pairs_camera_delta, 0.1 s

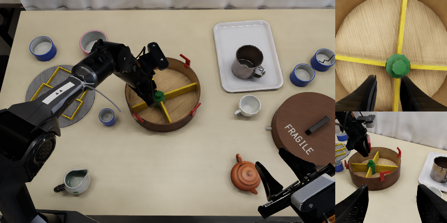R 211 100 590, -45 -66 60, 88 -45 16, 53. L -49 -70 833, 31 21 93, 42 84 -33, 27. Camera 849, -1 -37 -93

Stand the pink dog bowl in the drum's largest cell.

R: position x=+0 y=+0 z=+0 rotation rx=+0.0 ry=-0.1 rz=-0.1 grip=-1 | L: position x=-39 y=-61 z=-7 rotation rx=+3.3 ry=-3.1 rz=-13.2 grip=-6
